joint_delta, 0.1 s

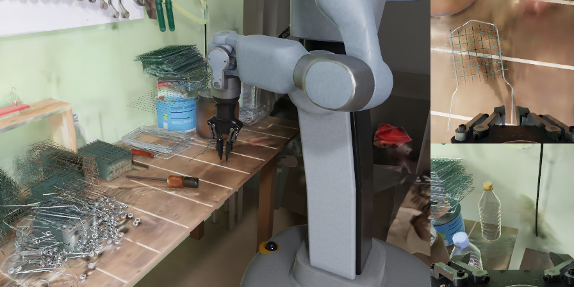R joints -118 71 70 135 25 -30 -30, 292 -336 267, 76 21 -61, 26 -97 -1, 103. L joints 79 -77 -11 -113 78 30 82, 237 114 16, 8 -11 -99, -99 -13 -6, 16. Camera -258 987 484, 47 -79 -39, -86 -52 0

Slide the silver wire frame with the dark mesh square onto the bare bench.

L501499499504497498494498
